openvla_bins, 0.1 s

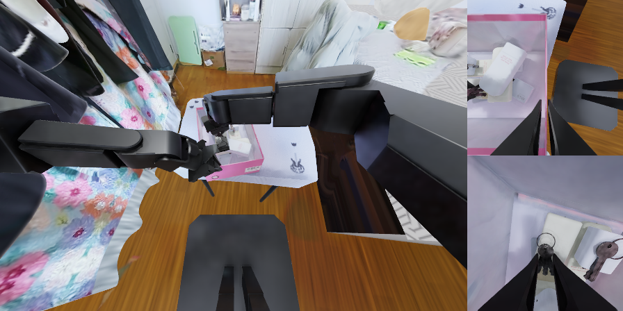R -65 -95 551, -7 38 92, 90 -37 22, 23. L -48 38 411, 56 30 77, 20 86 -48, 10. Base. Camera 472, 0 -49 -87

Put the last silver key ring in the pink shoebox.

128 128 127 128 128 128 96 127 127 128 128 127 128 91 128 128 128
